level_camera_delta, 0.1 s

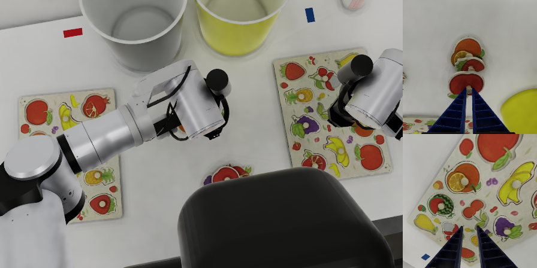R 303 1058 292, 9 99 13, -61 15 -78, 25. L 16 1059 280, 8 98 16, -41 -12 91, 11. Camera 1112, 0 98 21, 100 0 0

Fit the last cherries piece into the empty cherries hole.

R473497480499497500501 L467495501500502500489
